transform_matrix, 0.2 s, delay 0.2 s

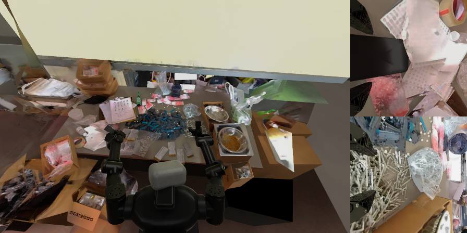R 750 -250 51, 81 0 -59, 0 -100 0, 69. L 631 552 22, 32 56 -77, 90 -42 7, 92. Camera -102 -27 1261, 64 -2 -77, 0 -100 2
right matrix: 0.589 -0.004 0.808 0.750 -0.001 -1.000 -0.003 -0.250 0.808 0.001 -0.589 0.051; gripper: 0.069
left matrix: 0.285 0.904 0.317 0.631 0.717 -0.421 0.555 0.552 0.636 0.069 -0.769 0.022; gripper: 0.092

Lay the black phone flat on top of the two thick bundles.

right matrix: 0.589 -0.004 0.808 0.750 -0.002 -1.000 -0.004 -0.250 0.808 0.001 -0.589 0.051; gripper: 0.070
left matrix: 0.280 0.908 0.313 0.631 0.719 -0.414 0.558 0.552 0.637 0.069 -0.768 0.016
